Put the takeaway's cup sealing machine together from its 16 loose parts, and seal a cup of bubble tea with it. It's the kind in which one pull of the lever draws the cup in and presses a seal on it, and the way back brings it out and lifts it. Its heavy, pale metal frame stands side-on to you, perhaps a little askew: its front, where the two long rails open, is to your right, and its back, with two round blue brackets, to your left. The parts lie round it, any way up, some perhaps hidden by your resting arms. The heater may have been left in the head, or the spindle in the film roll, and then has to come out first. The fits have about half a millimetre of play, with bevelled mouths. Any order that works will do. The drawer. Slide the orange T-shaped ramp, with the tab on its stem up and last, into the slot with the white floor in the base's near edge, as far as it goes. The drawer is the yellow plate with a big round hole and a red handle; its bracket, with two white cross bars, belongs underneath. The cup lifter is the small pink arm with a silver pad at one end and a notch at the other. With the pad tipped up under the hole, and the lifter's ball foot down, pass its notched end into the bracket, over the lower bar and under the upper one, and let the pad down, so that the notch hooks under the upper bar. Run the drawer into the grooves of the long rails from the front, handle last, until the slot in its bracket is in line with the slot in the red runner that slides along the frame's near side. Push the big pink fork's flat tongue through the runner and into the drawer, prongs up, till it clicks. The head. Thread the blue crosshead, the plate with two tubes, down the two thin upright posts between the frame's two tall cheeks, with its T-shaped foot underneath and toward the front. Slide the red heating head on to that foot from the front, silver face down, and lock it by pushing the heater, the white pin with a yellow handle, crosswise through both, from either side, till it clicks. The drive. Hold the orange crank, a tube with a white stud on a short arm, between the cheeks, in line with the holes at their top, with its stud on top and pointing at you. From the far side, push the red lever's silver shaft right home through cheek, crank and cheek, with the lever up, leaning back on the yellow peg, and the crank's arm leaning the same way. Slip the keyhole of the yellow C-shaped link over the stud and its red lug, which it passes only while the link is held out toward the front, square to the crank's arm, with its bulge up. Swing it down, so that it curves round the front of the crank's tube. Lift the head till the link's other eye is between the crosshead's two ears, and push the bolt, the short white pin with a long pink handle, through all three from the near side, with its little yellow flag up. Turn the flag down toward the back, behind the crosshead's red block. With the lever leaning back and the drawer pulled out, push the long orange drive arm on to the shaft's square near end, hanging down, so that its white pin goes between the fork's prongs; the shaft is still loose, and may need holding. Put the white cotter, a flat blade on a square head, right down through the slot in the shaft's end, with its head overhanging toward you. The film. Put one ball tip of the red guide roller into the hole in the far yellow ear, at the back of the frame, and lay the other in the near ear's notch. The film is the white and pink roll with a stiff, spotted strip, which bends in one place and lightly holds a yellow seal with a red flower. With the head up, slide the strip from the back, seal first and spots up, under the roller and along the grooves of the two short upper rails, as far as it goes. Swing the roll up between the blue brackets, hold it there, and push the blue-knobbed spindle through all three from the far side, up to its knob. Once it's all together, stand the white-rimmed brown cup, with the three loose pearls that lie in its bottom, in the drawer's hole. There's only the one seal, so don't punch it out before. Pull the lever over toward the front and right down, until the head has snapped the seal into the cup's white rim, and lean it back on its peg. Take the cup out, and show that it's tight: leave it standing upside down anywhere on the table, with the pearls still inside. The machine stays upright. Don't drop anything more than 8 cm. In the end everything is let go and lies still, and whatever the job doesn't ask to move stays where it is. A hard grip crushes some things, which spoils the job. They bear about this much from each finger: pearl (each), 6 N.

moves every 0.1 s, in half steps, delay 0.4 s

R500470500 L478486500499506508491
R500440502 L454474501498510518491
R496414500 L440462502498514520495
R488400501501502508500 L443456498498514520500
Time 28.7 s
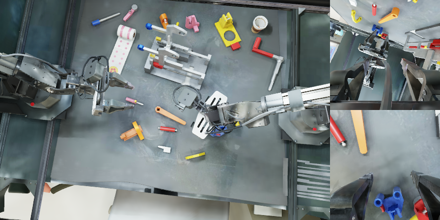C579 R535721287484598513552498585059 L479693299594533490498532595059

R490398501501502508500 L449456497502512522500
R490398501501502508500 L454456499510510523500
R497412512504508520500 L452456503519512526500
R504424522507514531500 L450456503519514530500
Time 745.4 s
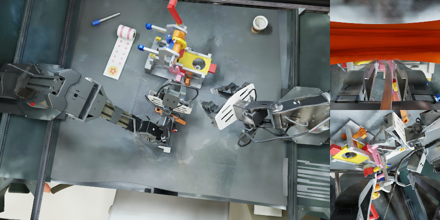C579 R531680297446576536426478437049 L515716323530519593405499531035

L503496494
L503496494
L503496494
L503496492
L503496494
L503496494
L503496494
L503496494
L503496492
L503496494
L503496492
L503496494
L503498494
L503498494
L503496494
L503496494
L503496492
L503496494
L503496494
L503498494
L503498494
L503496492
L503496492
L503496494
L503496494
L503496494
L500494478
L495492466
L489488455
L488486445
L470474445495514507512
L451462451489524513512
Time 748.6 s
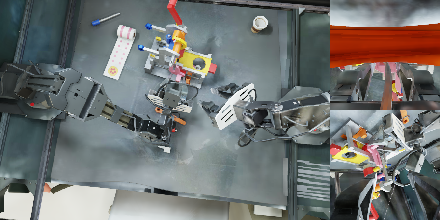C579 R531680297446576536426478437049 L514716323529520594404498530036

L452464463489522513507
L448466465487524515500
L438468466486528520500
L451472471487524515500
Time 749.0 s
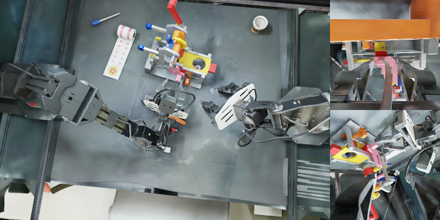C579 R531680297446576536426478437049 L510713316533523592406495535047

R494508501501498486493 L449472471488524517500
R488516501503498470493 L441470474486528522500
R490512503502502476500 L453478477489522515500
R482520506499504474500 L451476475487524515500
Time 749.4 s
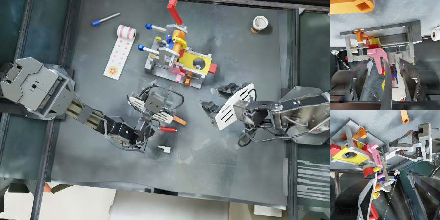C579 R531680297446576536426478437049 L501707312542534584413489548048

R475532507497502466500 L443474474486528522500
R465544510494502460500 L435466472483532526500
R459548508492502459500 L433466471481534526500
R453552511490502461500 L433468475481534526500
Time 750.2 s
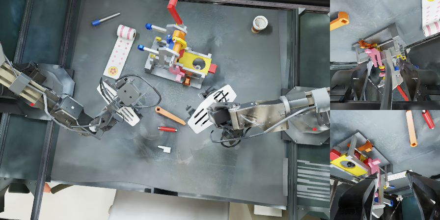C579 R522692295479592533427508433042 L481695307552561560437480575048

R465534508482498480500 L460486484488522519500
R456540502478494478500 L452480483486526523500
R468530505482496484500 L465484487490518517500
R469526509480494484500 L464482485488518517500
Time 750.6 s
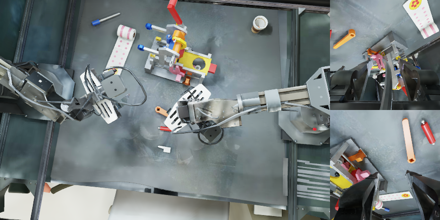C579 R513703295498597525432517429042 L471688305551574543454481587048

R462530506474488484500 L458472482486524522500
R462532504468486483500 L450464481483528526500
R465526508466486485500 L446460479481528526500
R475514507467486487500 L449464477481528526500
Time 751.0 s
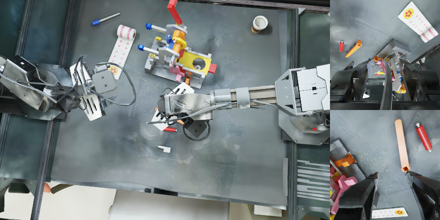C579 R506711295509599515438517423042 L462685304547582532469482593048

R484504506471486491500 L458468478482524524500
R488496505475488494500 L468474479486520520500
R493490507486494499500 L484484483491512511500
R497486506492500501500 L488488483493510511500
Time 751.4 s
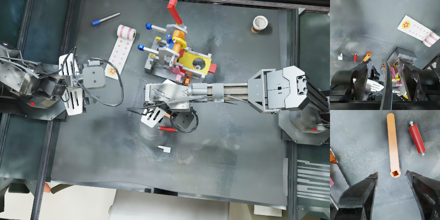C579 R500719294519598498449508414042 L452678302537592515489489599048

R499484506 L490486485493510509500
R499482506 L489488487493510511500
R499482508 L493488487495508509500
R499482508 L497490486497508506500
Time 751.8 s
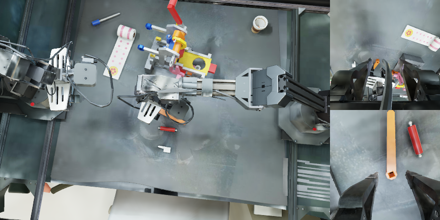C579 R499720294523597489454501411042 L446675301530595505499495600048

R501482508 L497492486497508506500
R501482508 L497492488497506506500
R499484508 L497492488495506507500
R499482508 L501494488497506506500
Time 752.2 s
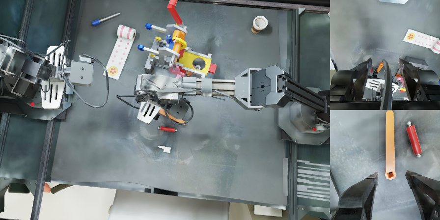C579 R499720294523597489454501411042 L443673300526597501504498600048

R501482508 L507494489
R499482508 L509498489
R499482508 L511500491
R499482508 L511500491
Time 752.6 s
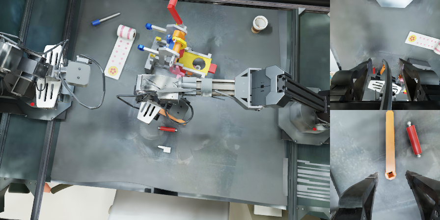C579 R499720294523597489454501411042 L440672299523597498507500600048

R499484508 L511500491
R499482508 L511500491
R499484508 L511500491
R499484506 L511500491
R499484506 L511500491
R499484506 L511500491
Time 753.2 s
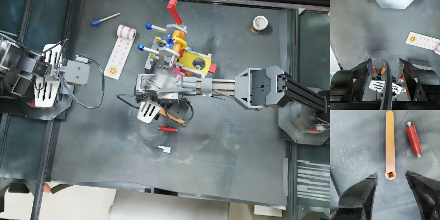C579 R499720294523597488454500411042 L440671299523597498508501600048

R499486506 L509502491
R499486506 L505502493
R499484506 L505500493
R499486506 L506500495
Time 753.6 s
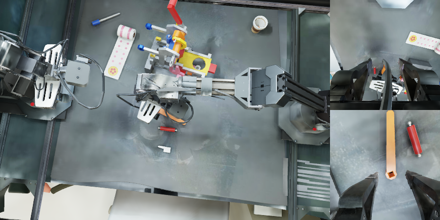C579 R499720294523597488454500411042 L441671299523597498508501600048

R499486506 L506500495
R499486506 L506500495
R499484506 L505500493
R499486506 L505500493
R499486506 L504500496
R499484506 L504502496
R499486506 L506500495
R499486506 L504502496
R499486506 L504502496
R499486506 L505500493
R499486506 L506500495
R501490506 L504502496
R502496502 L504502496
R504500500 L504502496
R504502500 L505500493
R504500498 L505500493
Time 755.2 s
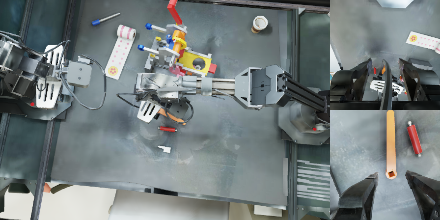C579 R499720295523597488454500411042 L441671299522597498508501600048

R504498498 L504502496
R504496498 L504502496
R505496493 L504502496
R503496494 L504502496
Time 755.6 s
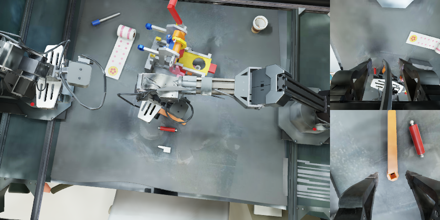C579 R499722295523596488454500411042 L441671299522597498508501600048

R504496496 L504502496
R503496494 L505502493
R503494494 L504502496
R503496494 L504502496
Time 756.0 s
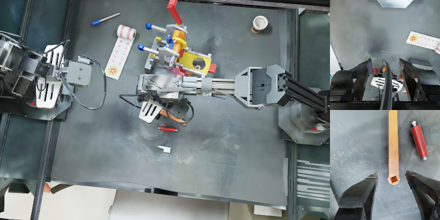C579 R500725295523596488453500412042 L441671299522597498508501600048

R503496492 L504502496
R503496492 L504502496
R503496492 L504502496
R505498491498496504500 L505502493
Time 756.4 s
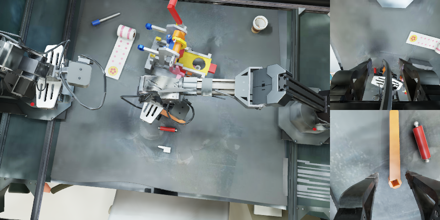C579 R500727294523596488453500412042 L441671299522597498508501600048

R505496491 L504502496
R501492494 L504502496
R499488494 L504502496
R500486496 L504502496
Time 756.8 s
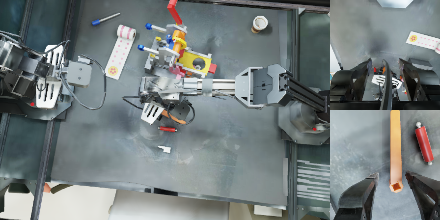C579 R501729294523596488453500412042 L441671299522597498508501600048

R499486494 L506502495
R502486496 L504502496
R502486496 L504502496
R499488494 L504502496
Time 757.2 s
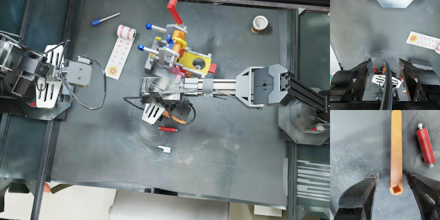C579 R501730294523597487454499411042 L441671299522597498508501600048

R500492496 L504502496
R500490496 L504502496
R499488494 L505502493
R500490496 L504502496
R500490496 L504502496
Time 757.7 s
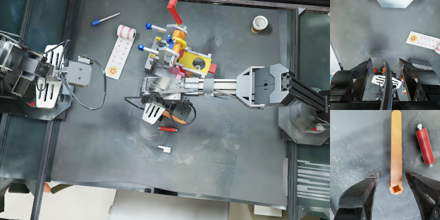C579 R501729294522597487454499411042 L441671299522597498508501600048

R500490496 L504502496
R500490496 L504502496
R500490496 L505502493
R500494496 L505502493
R500496496 L504502496
R502498496 L504500496
R502498496 L504502496
R500496496 L504502496
R500498496 L504502496
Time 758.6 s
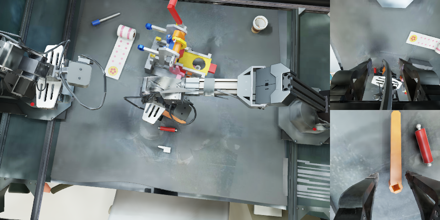C579 R501728294522597487454499411042 L441671299522597498508501600048

R500496496 L504502496
R500498496 L506502495
R500498496 L504502496
R500498496 L502502496
R500498496 L502500496
R499496494 L502500496
R500496496500500500460 L502500496
R500498496500500500460 L504500496
R500498496500500500472
R500496496500500500483 L502500496
R500498496500500500483
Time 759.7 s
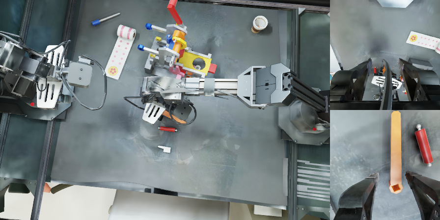C579 R501728294522597487454499411028 L441671299522597498508501600048

R500498496500500500484
R498496496 L502500496
R500498496
R500498496
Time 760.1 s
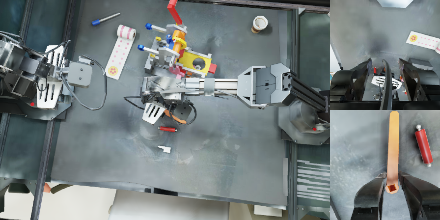C579 R502728294522597487454499411017 L441671299522597498508501600048

R498498496
R498496496
R498498496
R500498496
R498498496
R500498496
R498498496
R500498496
R500498496
R498496496
R498498496
R498498496
R498498496
hold
R498498496
hold
R498498496
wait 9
R498482500 L528488503494486499488
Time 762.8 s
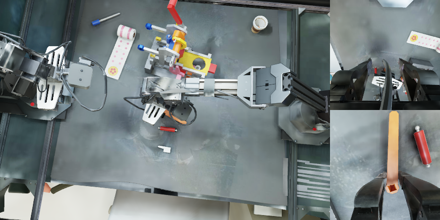C579 R502728293522597487454499411017 L442671298522597497509501600048

R500462500 L555478507488472499488
R500464500 L551480509490474499493
R498464502508506503490 L556478513490472499500
R499462508517510504490 L564474514486468499500
R501470506515508505490 L550480515490474497500
R503478508519512506490 L552482521488470497500
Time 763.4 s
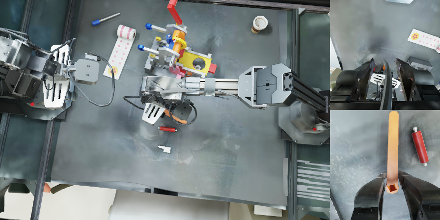C579 R502724293522597487454499411017 L448669299523597496497505600037

R505482514527518509490 L561478522486468497500
R505490512523514506490 L548482521490474499500
R505488508525512508490 L549482527490472497500
R505488512529516507490 L559482530486470497500
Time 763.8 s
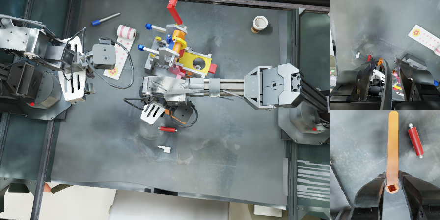C579 R501718295518598495448505414017 L457666300524597493482512598037

R505490512523512506490 L547484529488474497500
R505490512523512506490 L548484537490472497500
R506488516529516507490 L554484541488468497500
R505488514525514508490 L546488536490474497500
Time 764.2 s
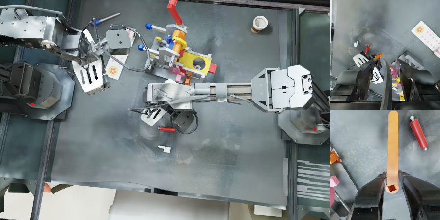C579 R501715296513599509438515423017 L467663304525596490465519592037

R503490512525512508490 L547486544490474497500
R503488514527516507490 L551486547488470497500
R505490512525512506490 L545488546490474497500
R507488511525512506490 L543488550490474497500
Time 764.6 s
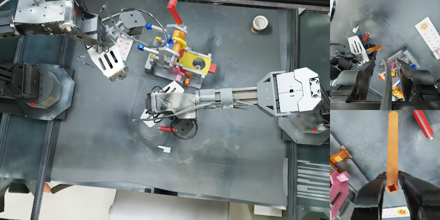C579 R501712298509597522431522432017 L476662311527595489450524583037

R506486516527514507490 L548488554487472495500
R505490514525514506490 L542490554489472495500
R505488514527514505490 L542490558489472495500
R505488514527514505490 L544488562487472495500
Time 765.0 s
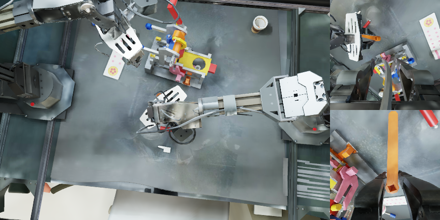C579 R501709300507594535423527442017 L485661318529595487438529572037

R505490512527514505490 L542490560490474497500
R505492512526514503490 L539492566490472497500
R503494514526514503490 L539492566490472497500
R501498514526514503490 L537492569489472495500
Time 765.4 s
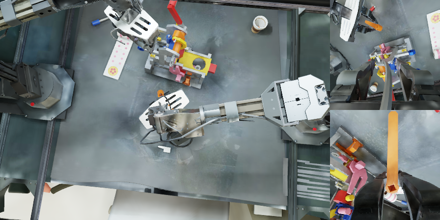C579 R502705301506588548416530455017 L493661328533593485427535558037

R501500514526514503490 L535492571489474495500
R501500512526514503490 L535492573489474495500
R501500510526512503490 L533492573490474497500
R501504508518508500490 L521488550494482497500
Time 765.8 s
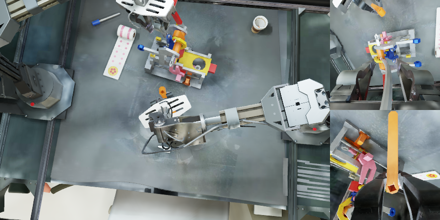C579 R503701303507580559410531469017 L501662339535592485418538542037

R499502510524512504490 L507484525498492496500
R499494514533518507490 L499482506
R501490514539520508490 L494480501
R501488514539522508490 L494480501
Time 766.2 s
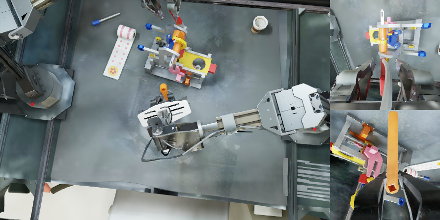C579 R503698304510572568407531481017 L508664351537591485413540527037

R502486516541522508490 L494482501
R502484516541524508490 L494482501
R501486514539522506490 L494484501
R501490512535520507490 L494484501
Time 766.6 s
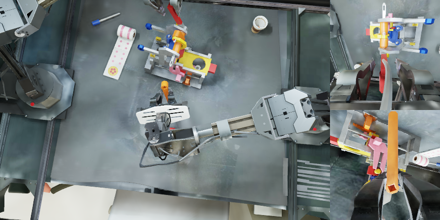C579 R504695306515559579403526499017 L508664351538591485413540527037

R499494510528514503490 L494482501
R499496508524512504490 L494484503
R499494508522512504490 L494484501
R501496510522512504490 L494482501
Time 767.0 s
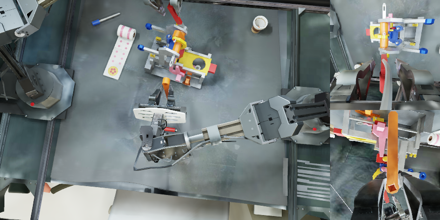C579 R504690309524542587403518518017 L508664351538591485413541527037

R499496510522512504490 L494484501
R499502510516508500490 L494484503
R499506508510504499490 L494484501
R499510508506502497490 L494484503
